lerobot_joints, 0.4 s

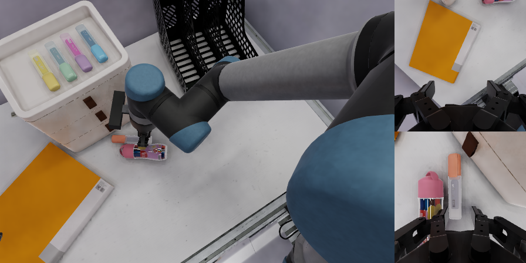R joints -164 -69 122 -150 -83 -40, 455 -7 43, 10 15 -98, 83 -56 0, 38. L joints -203 -116 115 -88 -90 17, 330 307 324, -2 1 -100, -65 -76 0, 85. Camera 152 7 744, 30 -20 -93, -53 -85 1
{"right_j1.pos": -164.3, "right_j2.pos": -69.3, "right_j3.pos": 122.2, "right_j4.pos": -150.3, "right_j5.pos": -83.3, "right_j6.pos": -40.1, "right_grip.pos": 45, "left_j1.pos": -203.3, "left_j2.pos": -115.8, "left_j3.pos": 115.3, "left_j4.pos": -88.3, "left_j5.pos": -89.9, "left_j6.pos": 17.0, "left_grip.pos": 100}

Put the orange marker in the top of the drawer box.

{"right_j1.pos": -163.6, "right_j2.pos": -67.9, "right_j3.pos": 122.9, "right_j4.pos": -152.6, "right_j5.pos": -83.5, "right_j6.pos": -39.5, "right_grip.pos": 45, "left_j1.pos": -203.3, "left_j2.pos": -115.8, "left_j3.pos": 115.3, "left_j4.pos": -88.3, "left_j5.pos": -89.9, "left_j6.pos": 17.0, "left_grip.pos": 100}
